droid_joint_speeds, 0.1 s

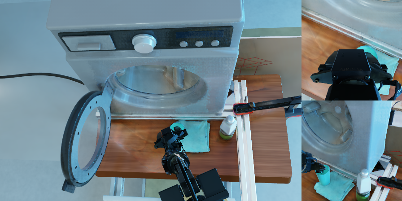R joints 25 -3 67 1 -14 -2, 228 93 79, 60 21 -77, 41 -91 8, 40. Camera -35 10 952, 39 15 -91, 6 -99 -14

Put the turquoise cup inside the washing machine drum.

[-0.01, 0.05, 0.02, -0.03, -0.02, 0.02, 0.21]
